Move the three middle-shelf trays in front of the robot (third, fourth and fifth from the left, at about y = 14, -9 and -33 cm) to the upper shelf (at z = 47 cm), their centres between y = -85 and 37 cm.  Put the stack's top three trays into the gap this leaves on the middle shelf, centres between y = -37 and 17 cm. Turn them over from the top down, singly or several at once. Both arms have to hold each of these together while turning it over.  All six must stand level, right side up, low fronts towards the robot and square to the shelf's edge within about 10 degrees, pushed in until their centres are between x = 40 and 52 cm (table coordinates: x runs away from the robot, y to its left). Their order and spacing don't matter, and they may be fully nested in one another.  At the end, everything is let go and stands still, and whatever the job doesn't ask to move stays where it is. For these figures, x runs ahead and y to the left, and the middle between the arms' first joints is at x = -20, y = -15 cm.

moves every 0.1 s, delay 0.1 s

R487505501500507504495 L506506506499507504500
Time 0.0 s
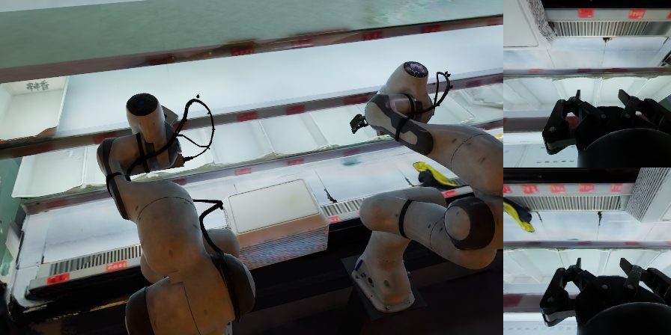C542 R600693513488590542404500473089e627643367 L425687464487588546404499474089e476645323

R474510501500514509495 L511511512499514509500
R462514502500520513491 L516516517499520513491
R456516503499522514500 L519519521498522516491
R455517503499524515492 L520519522498523517487
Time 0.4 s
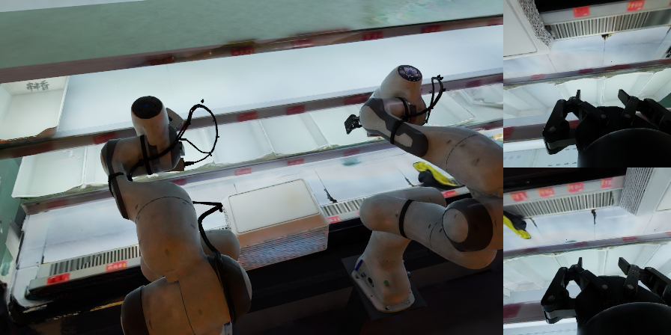C542 R595695512487590543402494483083e627643367 L427689466487587547402494483088e475645323

R455516504499524516500 L520519522498524517500
R456516505499524516492 L519518522498524517492
R456516505499524516495 L518518522498524517500
R456516504499524516491 L518518522498524517492
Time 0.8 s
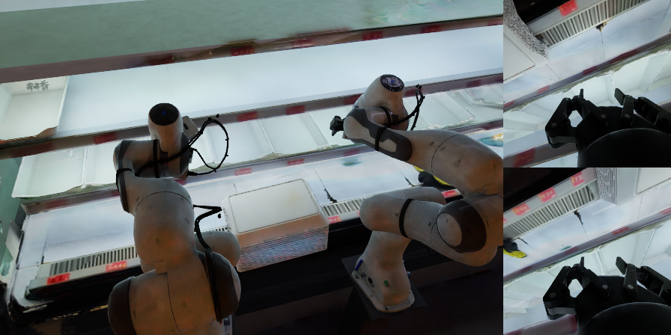C542 R581700513484588545403478509073e623641368 L434696473484586549403477508073e469642324

R456516504499524516495 L519518522498524517495
R456516504499524516491 L519518522498524517491
R456517504499524516500 L520518522498524517495
R456517505499524516492 L520519523498524517492
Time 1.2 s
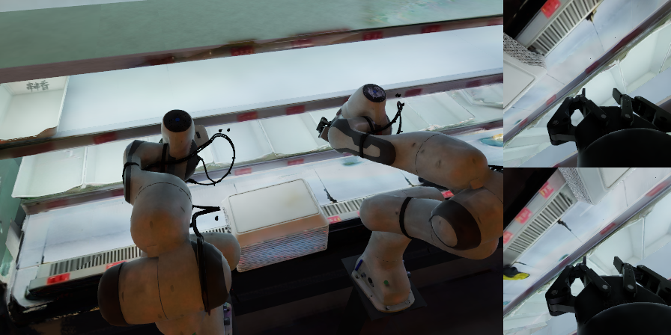C542 R568705513483586549413464532064e619638371 L439701478483584552412463531064e465638328

R456517505499524516500 L520519523498524517500
R456517505499524516492 L520519523497524517492
R457516506499525516495 L520519523497524517495e490477532
R458515507499525516491 L521519523497524517491e491477535
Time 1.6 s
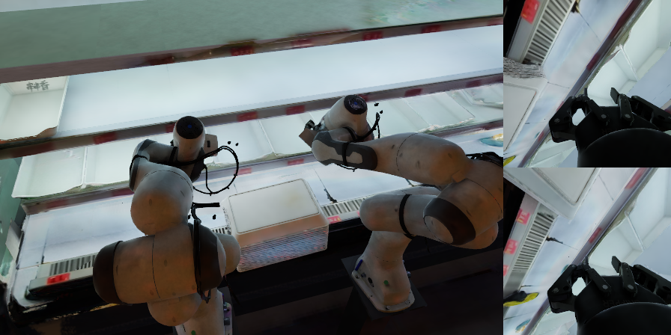C542 R554710513481583552429452552056e614635374 L444707484481582554429451550056e463633334

R459514509499525516495 L522519523498524516495
R461512511499524515491 L520518522498523514492
R464510512499521514500e458494515 L517516520498521513500
R469507512499518512500 L514513518498518512500
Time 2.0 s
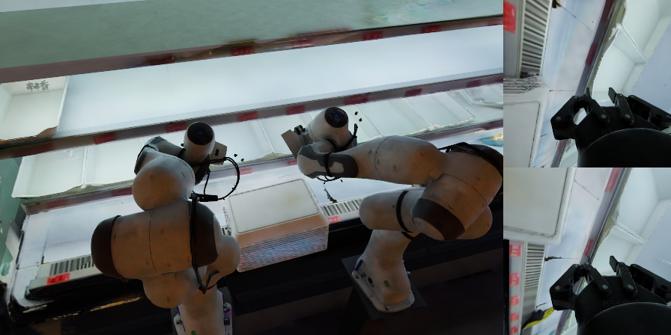C542 R542715512482581556451443566046e606632377 L450713490482580557450443565047e461627343

R479503511499513509500 L510507514499512508500
R483501510499511508500 L508504514499510507495
R485500509499509507500 L506501513499509507495
R485501508500509507500 L505501513500509507500
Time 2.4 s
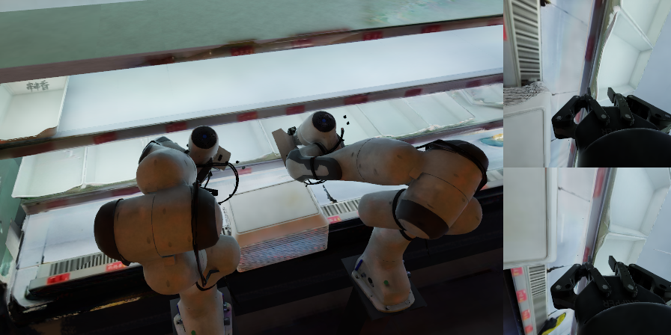C542 R536718513484580558464441572044e598632379 L453716492483580557463441571043e461624349

R485501507500508506500 L505501512500508507500
R486501507500508506500 L505501511500507506500
R487501507500507506500 L503501511500507506500e498494516
R487500508500507506500 L502501511500507506500e498494516
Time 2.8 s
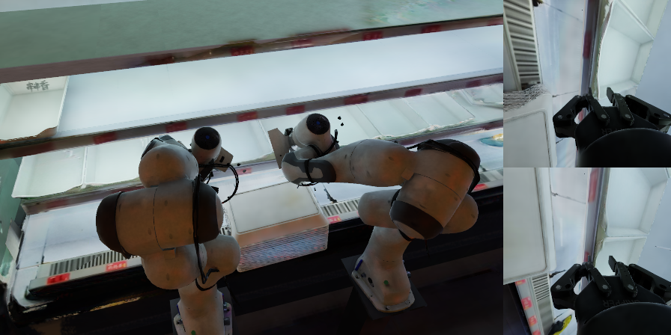C542 R533719513484579559471439574044e595632380 L455718494483580558470440574040e461623352

R488500508500506506500 L501501511500506505500
R491499508500505504500 L501500510500504502500
R494499507500503504500e489501504 L500499509
R496498507500503503500 L500498508
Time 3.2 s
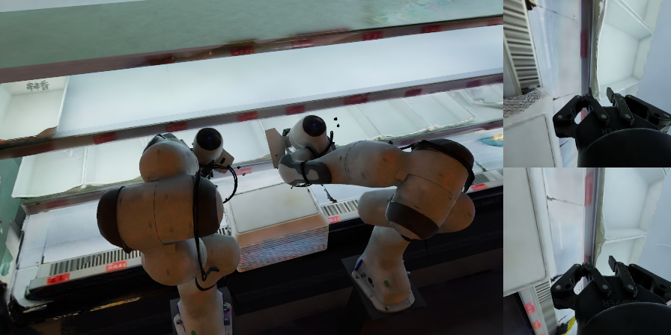C542 R530720513484579559477439575044e592633380 L455718495483579558476439576040e461622354

R497497507 L500497507
R498496507 L501497506
R498495507 L501497506
R498496506 L501497506
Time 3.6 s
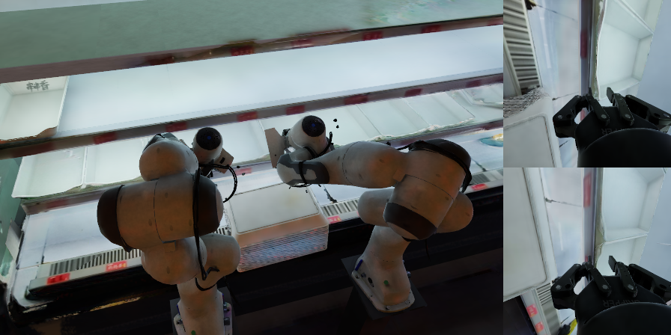C542 R530720513484579559479439576044e591633380 L455719495483580558476439576040e461622355

R498496506 L501497506
R498496506 L501497506
R499496506 L501498505
R499495507 L501500504
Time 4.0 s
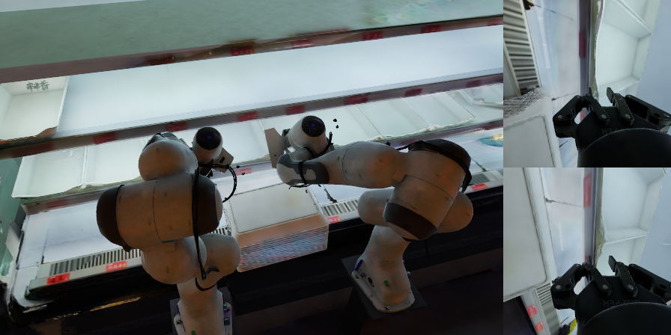C542 R530720513484579559479439576044e591633380 L455718496483579559477439576040e460622355

R499496506 L500501503
R499496505 L500501501
R499497504
R500497504
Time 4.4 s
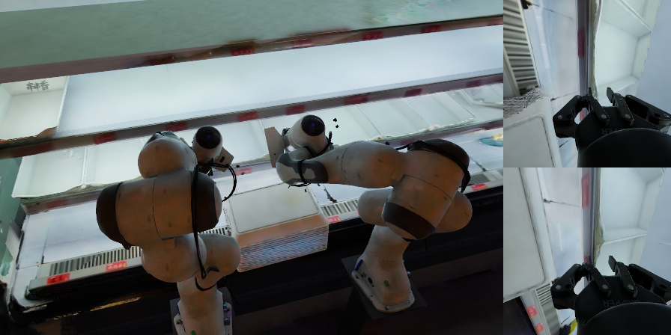C542 R529720514484579559480438576044e590633380 L455718496483579559478439576040e460621356

R500497504
R500497504
R500497504
R500497504
R500497504
R500498502
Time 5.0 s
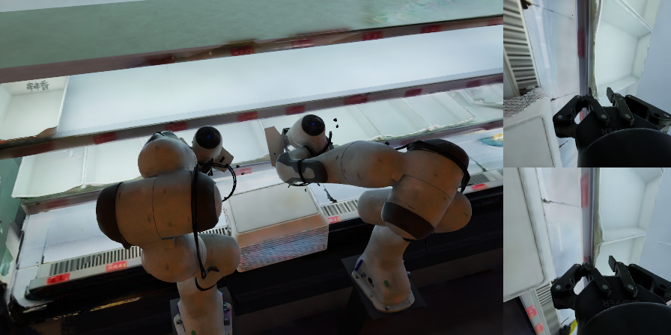C542 R529719515484579560480438576044e590633380 L455718497483579559478439576040e460621356

hold
hold
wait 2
R498509506500499500494 L502505505500499500500
R496518512500499500494 L504511510
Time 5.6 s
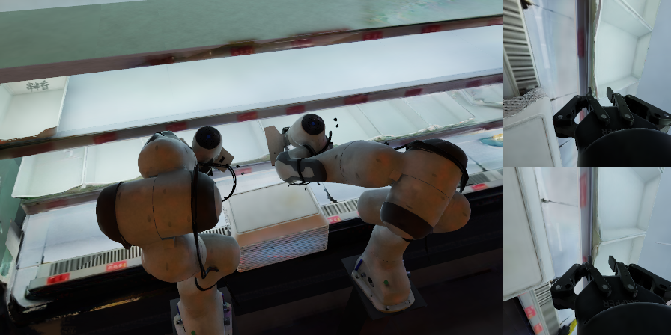C542 R529719515484579560480438576044e589633381 L455718497484579559478439576040e460621357

R494526518499499500492 L502518514
R492531519 L500521516
R491527517497499501500 L499520515500497500500
R490520512497499502492 L498519515500497500500
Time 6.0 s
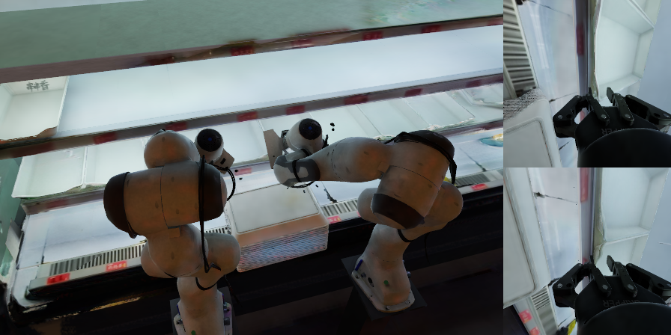C542 R529725519485578561479437575036e585631387 L456721499484579559480438576040e463620362

R491513507498498502492 L498517513500497499500
R492509503499498501493 L498515512500497499500e508496530
R494506501 L498511509500497499500
R495506500500498500490 L499510508500497499488
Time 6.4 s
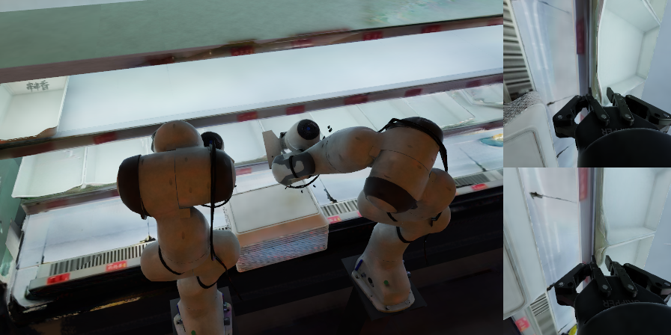C542 R528729522484579560480438576028e582628394 L455726502483579559480438576040e466618371

R496506501500499500490 L500509507500498499488
R496506501500499500491 L500507505500498499489
R496506501499499501494 L500506504500498498490
R496506501499499501494 L500505503501497498490
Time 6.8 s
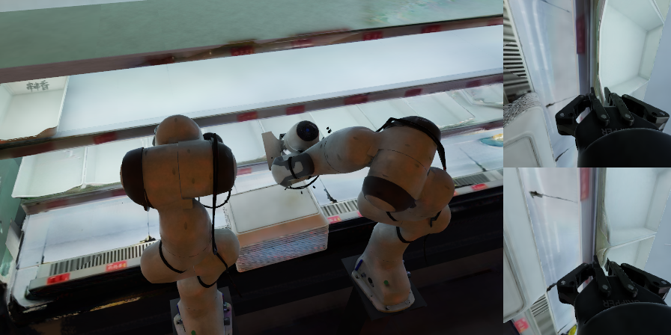C542 R528730522485578560479438576018e581628395 L455729503483579559480439576028e466617376

R495506500499499501491 L500505503501497499485
R495506500 L500505503501497499494
R495505500499499501492 L500504503500498499492
R496504500500499501495 L501504502
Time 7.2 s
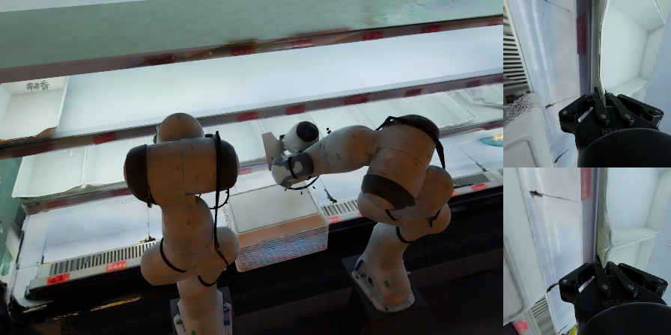C542 R528731522485579560479438576009e581628396 L455730504482579559479438576013e467617378

R496503500499499501491 L501504502500498498492
R496503500500499501491 L501504501500498498495
R496503500499499501491 L501504501500498499491
R496503500 L501504500500498499491
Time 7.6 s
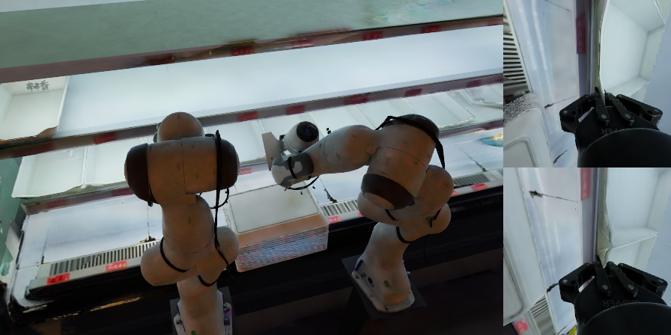C542 R528731522484579560479438576009e581628396 L455730504483579559479438576009e467617378

R496503500e500498506 L501504500500498499491
R496503500e500498506 L501504500
R496503500 L501504500
R496503499 L501504500
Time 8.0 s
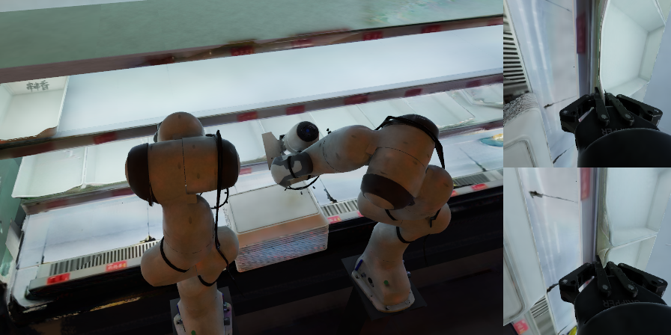C542 R528731522484579560479438576009e581628396 L455730504482579559478438576009e468617379

R496503499 L501504500
R497503499 L501504500
R497503499 L501504500
R497503499 L501504500
R497499499 L501500500
R497495499 L501496500
R497489499 L501490500
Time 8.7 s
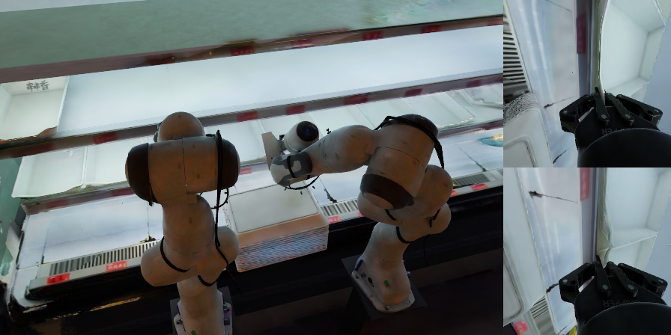C542 R528731522484579560479438576009e581628396 L455730504482579559478438576009e467617378

R497483498 L501484500
R497476497 L501477499
R497469497 L501471497
R498462494503499500493 L502465492
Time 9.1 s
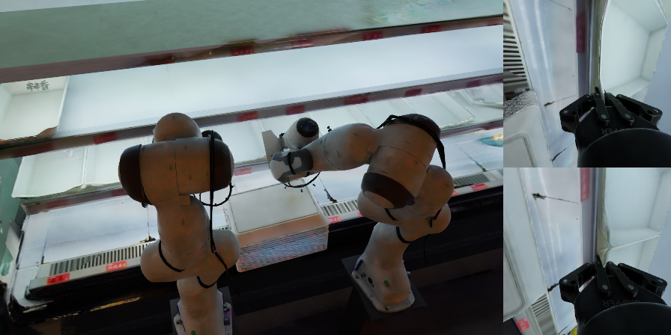C542 R527730522484581556479441578008e582628396 L455729505484580557477441577008e464617377

R500457492505499500493 L502458488503500502492
R503453486507500499493 L503453481504500502492
R506450482508500499493 L504450475504500502492
R510447475509501498493 L505450466504499501492
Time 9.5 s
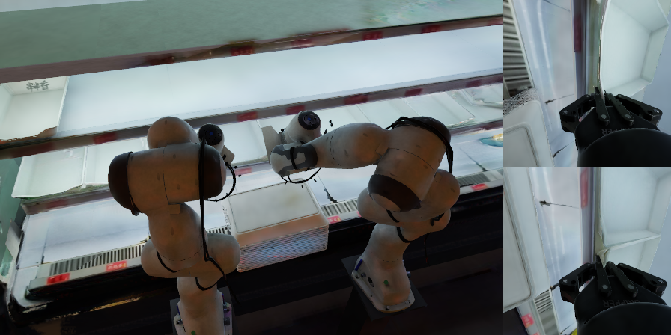C542 R526726519482583553479445580007e585628392 L456724504483581556477442578008e461618371

R514446469510501499493 L507451459504499501492
R518446463508502498493 L509453452503500500492
R521448458506502498493 L511455447501500499492e464546407
R523448456505503499493 L512457445500501498492e459553411
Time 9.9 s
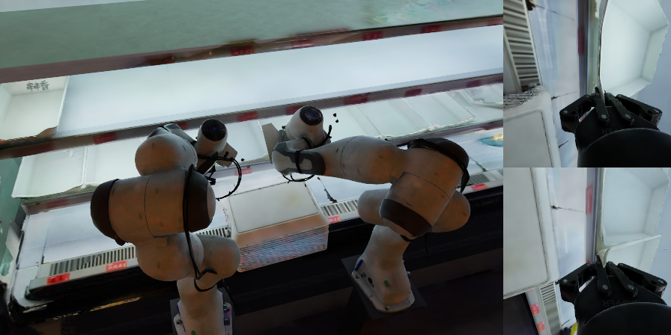C542 R527718511482584551476446581007e591634379 L458716496481582554477443578008e456622355

R521455467506503499493e528553437 L510464456
R522456467506504499493e529553444 L511465456500502497492
R523457467504504499493 L511466455499502497492
R525456463503504499493 L512465452498502497492
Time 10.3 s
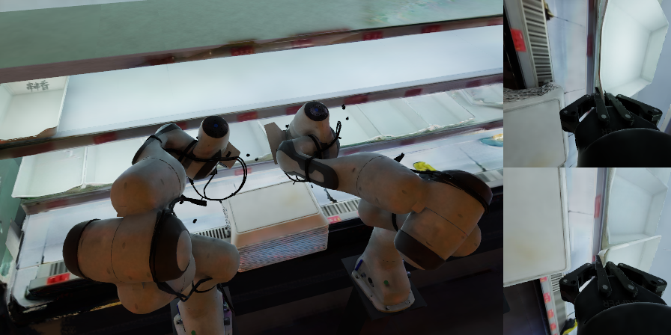C542 R529711500483586547475450583007e598643366 L461709484482584551475446581008e447632338

R522460471504504499493 L511468461
R521458469505504499493 L511466460501502498492
R522458466504504499493 L512465457500502499492
R524456462503504499493 L513464452499502499492
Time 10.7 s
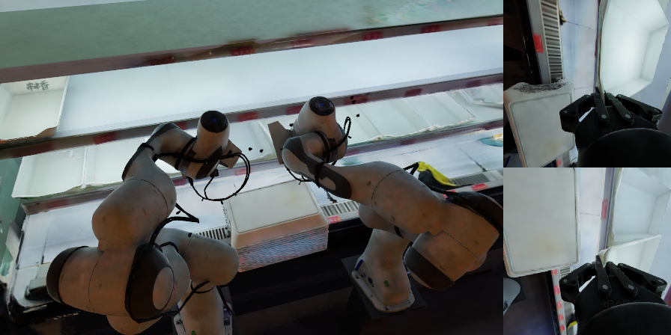C542 R533706490485589543474455585007e604650359 L463704474485588546474452583008e440641329

R520459470504504500493 L511467461e479545470
R520457469504504500493e524541476 L510464461501502499492e478545473
R522457467504504499493e522540478 L511464459500502498492
R525456463503505498493 L512463453499502498492
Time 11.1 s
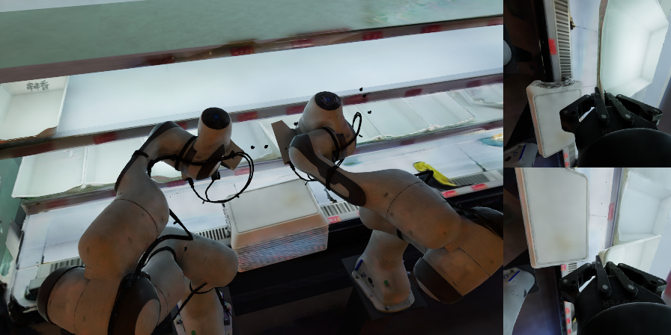C542 R536700480486591538472460587007e610656355 L466699464486590542473456586008e434650323

R522460471504505499493 L510466462
R522460470504505500493 L509466461501502499492
R524460467504505500493 L509466459500501499492
R526459463502505499493 L510464453499501499492
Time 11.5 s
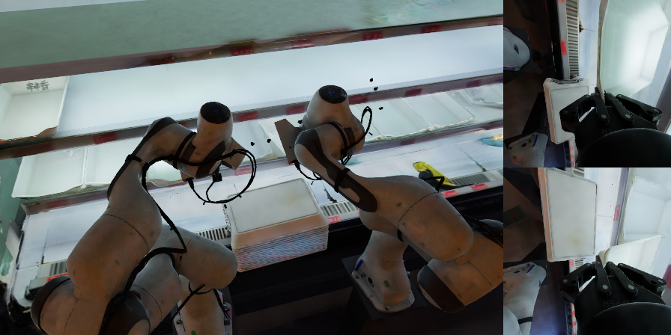C542 R539694470488593534472464589007e614661352 L469693454488592537473461588008e430656320

R523463471504505500493 L509468462
R524462470504505500493 L509467460500502499492
R526462468503505500493 L509468457500502498492
R529461463502505499493e529518496 L510467452498502498492
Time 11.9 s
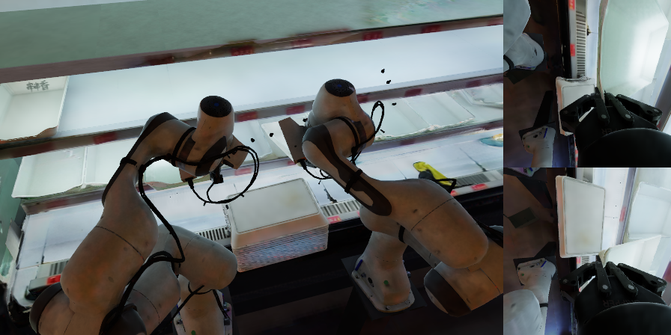C542 R542688461489595529471469591007e618664351 L471687444489594532472466590008e428660319

R525465471503505500493e528515497 L509471460
R525464470504505500493 L509470459500502499492
R526464469503505500493 L510470457500502499492
R529463465502505499493 L511468451499502498492
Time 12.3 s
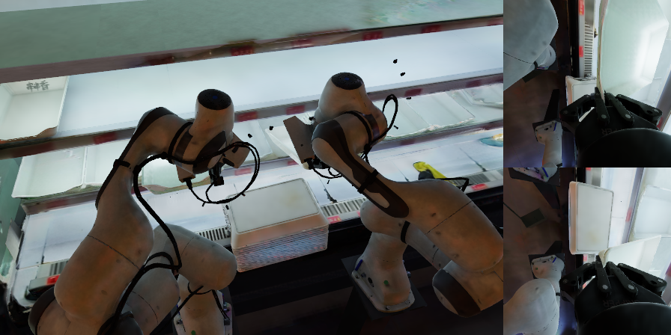C542 R545682451491597524470474592007e623665352 L472681434490596527472471591008e427663318

R527467473503506500493 L509473460
R528459471503506500493 L509466456500501498492
R531451468503506500493e520503503 L509459451499501498492
R531437473503506500493e515493507 L508446453499500498492
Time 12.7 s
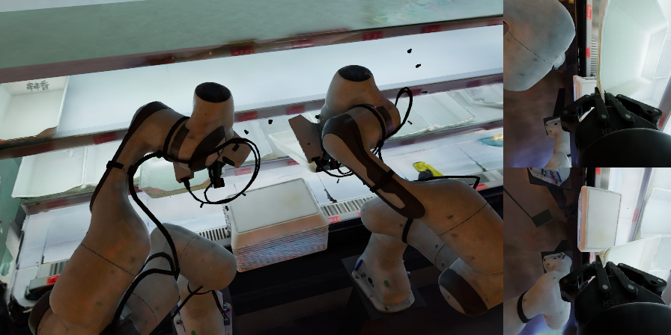C542 R549675441493598520469479593007e626664352 L474674423492597523473476593008e427664317

R529426479504506501493 L507435459
R525417492505506501493 L504424474
R521412503505506501493 L504418485e516458518
R517432510503506500493 L506438493
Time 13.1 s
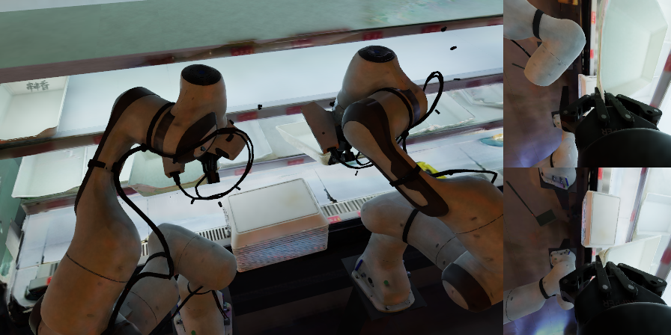C542 R554658432492597521469477592007e627662354 L473658413495597524472476593008e428662318

R514433517502507500493 L505438501500500503492
R514433522503507500493 L501437506500500503492
R514437531505508500493 L495440515502500504492
R513442539507507501493 L490444522504500504492
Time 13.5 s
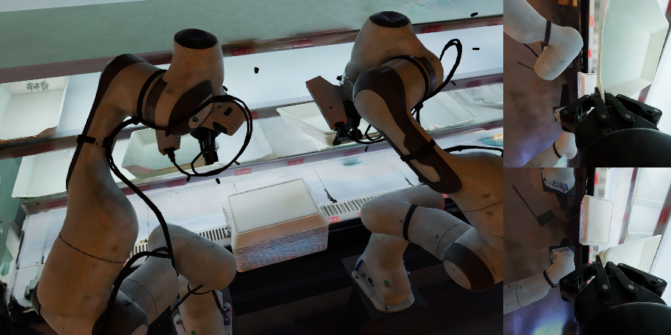C542 R554642434491597522468476592007e625652359 L473641413496597524472476593008e431652323

R512460547508507501493 L487462531506501505492
R510476553510506501493e486487508 L485479536507502505492
R509486553510505501493e488495503 L488490535507502504492
R509494554511505501493 L488498537508503504492
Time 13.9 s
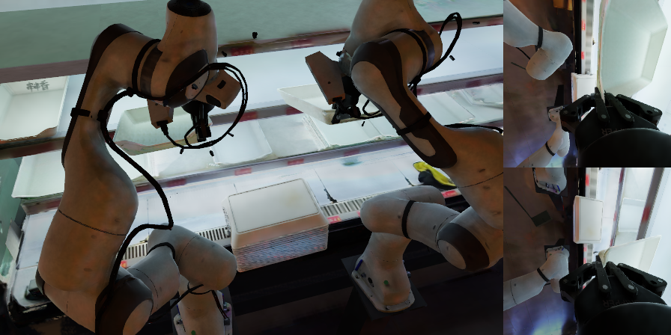C542 R553634444490596525470473592007e622645364 L469632423493596527471472591008e432645328

R510500555512505501493 L488505538509503504492
R510505556513505502493 L488509541510503505492
R511503544512505501493 L492508530509503504492
R511504544511505501493 L493508530509504504492
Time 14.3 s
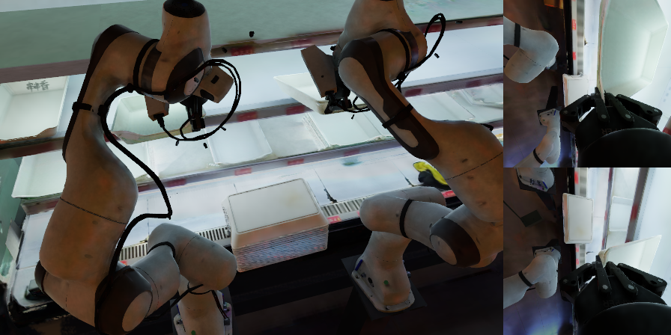C542 R551636458488595530472468590007e619643365 L464634435491594532471467590008e432644330

R511504545512505500493 L491508531509504504492
R509504551513504500493 L489508536510504504492
R511501543512504500493 L492505528509504504492
R510502544511504500493 L493506529509504503492
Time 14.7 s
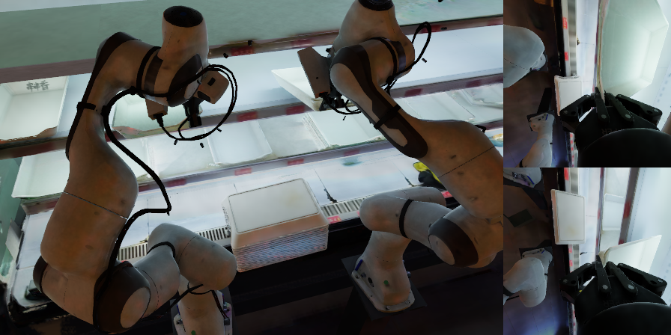C542 R549640468486593535473462589007e618643365 L460639445489593536471462588008e431644330

R509502547511504500493 L493506531509504504492
R507502552512504500493 L491506537510504504492
R508500543510504499493 L493503529508503504492
R507500544510504499493 L494504531508503504492e502499500
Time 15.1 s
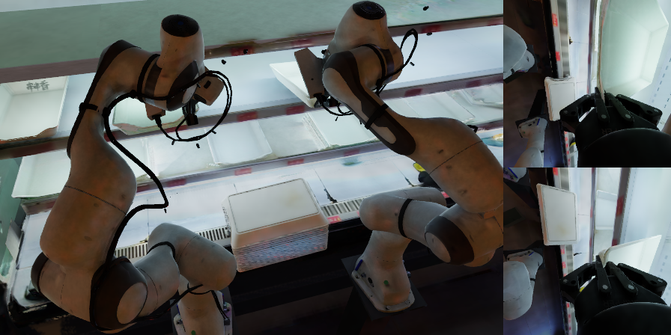C542 R547644479485590540474457587007e616642366 L456643455489590541472457586008e429644331

R506500545510503499493 L494503534508503504492
R504501551511503500493 L492504540509503504492
R507498542510503499493e489495505 L494501532507503504492
R506500543509503499493e488493507 L493502533506503504492
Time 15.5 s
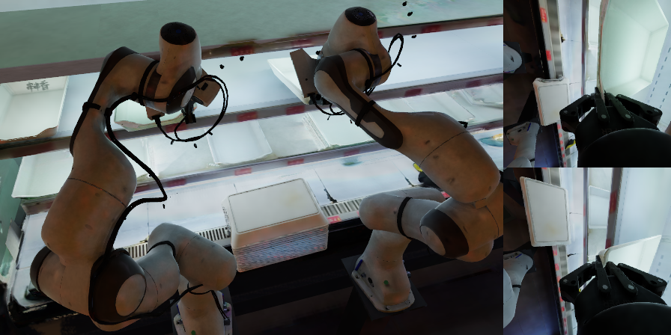C542 R545648490484589543475454585007e613640368 L453647465488588545473453584008e429643333

R504500544509503499493 L492502535507503505492
R501501548510503500493 L491502541507502505492
R502498539508502500493 L494499532506502504492
R501499540508502500493 L495500533506502504492
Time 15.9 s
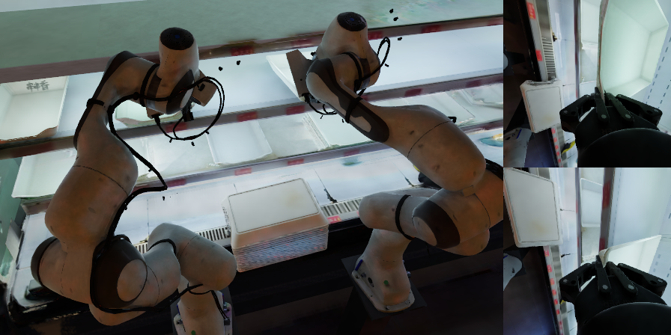C542 R543653501485587547476451584007e610636372 L449652476487587548473451583008e429640336

R500499542508502500493 L494500536506503504492
R497499547509502500493 L492501542507503504492
R500497539508502500493 L495498533506503504492
R499498540507502500493 L495499534506503504492
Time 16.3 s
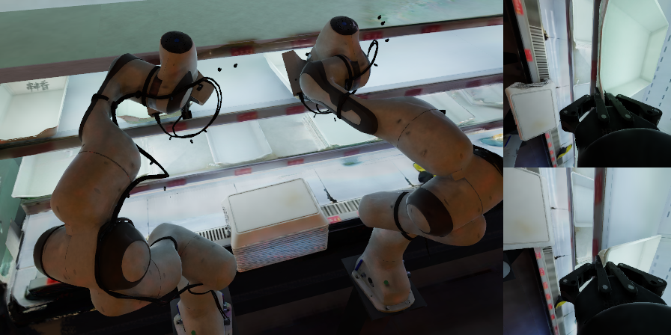C542 R541656510484586549477449583007e607633376 L446655485487586550474449582008e430636340

R499498541507501500493 L496499535506503504492
R498497541508501500493 L496498537506503504492
R499495535508501499493 L498496531506503503492
R500496530507501499493 L500496526505503503492
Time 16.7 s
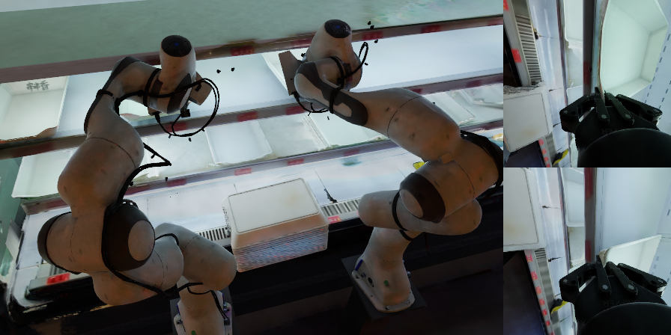C542 R538661522483585550478447582007e604628384 L443661496485584552474446580008e431632346

R501495525507501498493 L501495521504503502493
R502494520506501498493 L501494517504502502493
R503495516506501498493 L502495514503502502493e506495506
R504496514505502498494 L502496511503502502493
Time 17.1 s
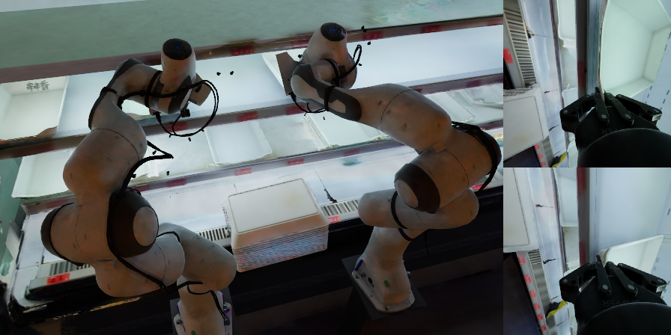C542 R536664528482584551478446581007e602626388 L442664502485584553475445580007e432630350

R505496512505502498494 L503496509503502502493
R506494510505502498494 L503493506503502502494
R506495509505502498494 L502494505503502501494
R506496509505502498495 L502495504503502501494
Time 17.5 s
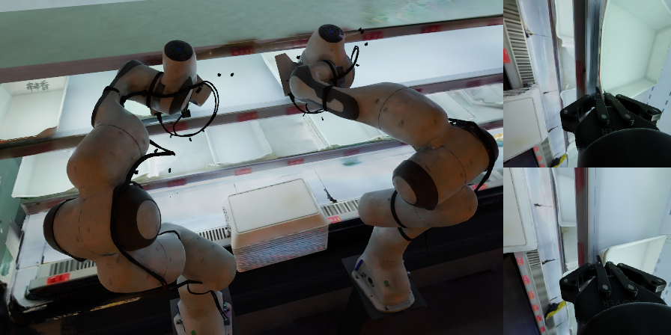C542 R536666529482584551478446581006e601625390 L441666504485584552475446580006e433628352

R505499510504502498495 L502497505503502501495
R505500510504502498495 L502498505503502501495
R506499509504502499495 L503497504503502501495
R506499509504502499495 L504496503502502501495
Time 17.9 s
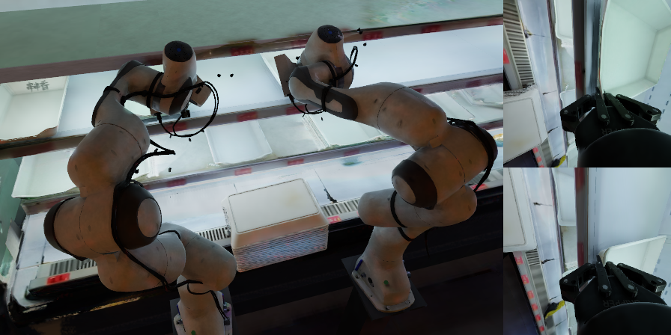C542 R536667530483584552477446581006e601625390 L441667505484584552475445580006e433628353

R506498508504502499495 L504496502502502501495
R506498507504502499495 L504496502502502501495
R506498507504502499495 L504496502502502501495
R506498506504502499495 L504496502502502501495
R506498506503502499495 L504496502502502501495
R506498506503502499495 L504496502502502501495
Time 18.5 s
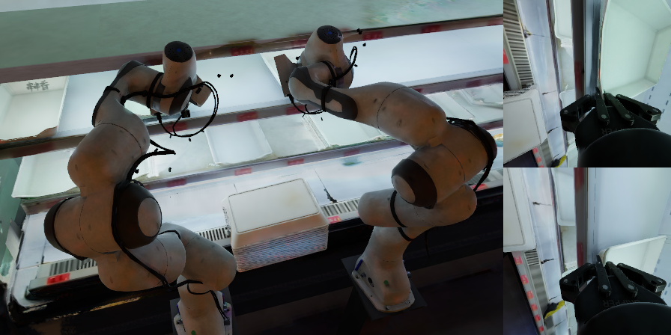C542 R536667530483584552477446581006e601625390 L441667505484584553476445580006e433628353

R506497506503502499495 L503496501
R506497506503502499495 L502496500
R506497506503502499495 L501496499
R506497506503502499495 L500496499
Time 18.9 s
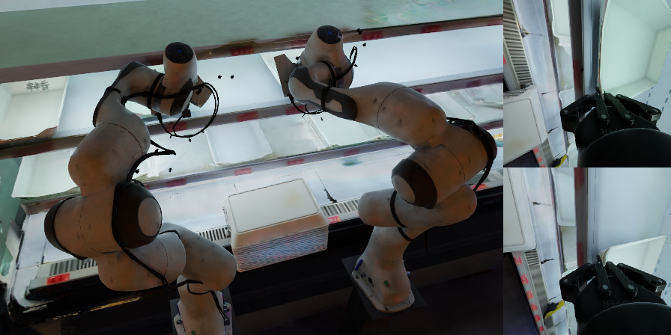C542 R536667530483584552477446581006e601625390 L442667506485583554477444580006e433628353

R506497506503502499495 L500496498
R505497506503502499495 L499496498
R504496505503502500495 L499496498
R504495502502502500495 L499496498
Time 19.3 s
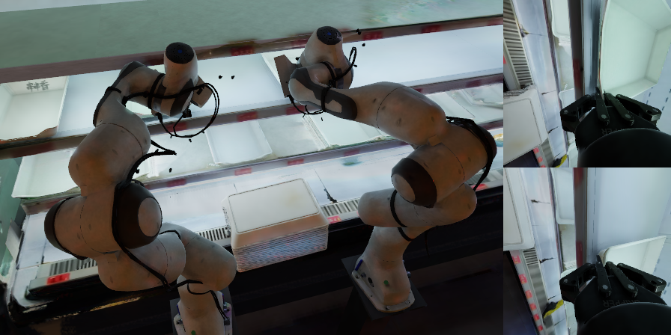C542 R536667532484584553476445580006e601625391 L442667506485583554478444580006e433628353

R503495501 L498496499
R503495500 L498496499
R503495500 L498497499
R503495500 L499497499
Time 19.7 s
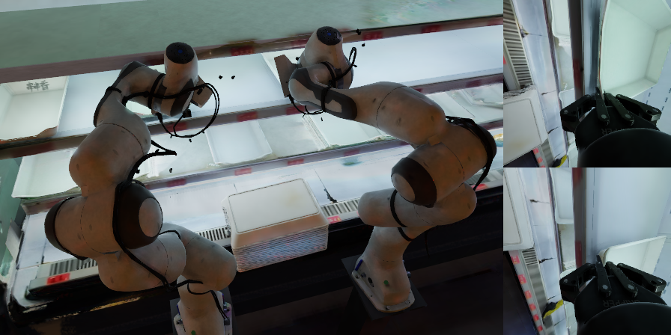C542 R536667532484583553477445580006e601625391 L442666505485583554478444580006e434628353

R503495500 L499497499
R503495500 L499497499
R503495500 L499497499
R502496500 L499497499
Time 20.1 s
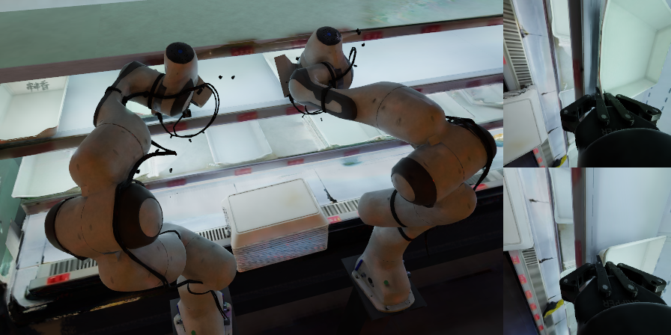C542 R537667532485583553477445580006e601625391 L442666505484583554478444580006e434628353

R501496499 L499497499
R500496499 L500497499
R499496498 L500498499
R499496498 L500498499
R499496498 L500498499
R499496498
R499495498502499500514 L500498499500500499514
